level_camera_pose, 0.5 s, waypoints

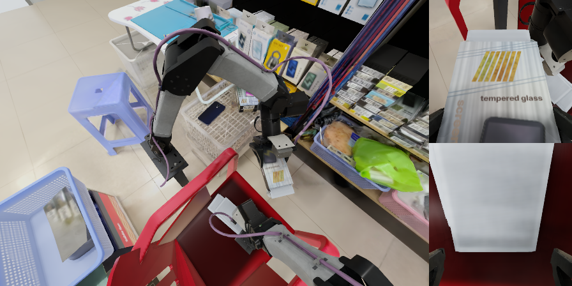R 143 729 -13, 0 100 2, 66 -1 75, 89. L 194 487 192, 15 67 -72, -98 0 -20, 80. Camera 1044, 0 88 47, 100 0 0
R536682247500600502566499575089 L549622298515567428402500480080

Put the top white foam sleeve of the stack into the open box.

R535688246501600499567500574090 L549622298515567428402500480076
